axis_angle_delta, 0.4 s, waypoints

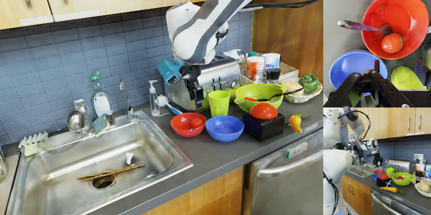R 602 173 132, 8 -19 -98, 96 -24 13, 57. Camera -25 587 481, 83 -36 -43, -45 -89 -12

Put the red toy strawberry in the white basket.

position: 0.8 0.7 -0.3; rotation: 0.63 0.76 -0.16 0.9; gripper: 5.7
